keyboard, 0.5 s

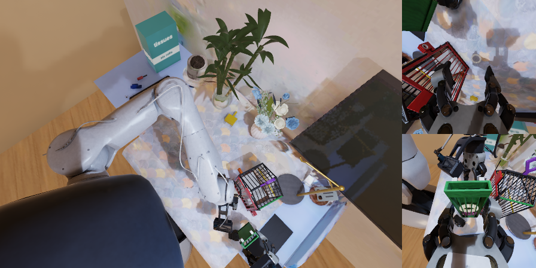R 175 807 -89, -54 30 79, 78 -16 60, 68. L 104 883 40, 23 97 -10, -96 24 16, 72. Camera 1020, 0 93 36, 100 0 0

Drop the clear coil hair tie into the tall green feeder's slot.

R> x16 L> a1 f37 w18 i13 e5 j4
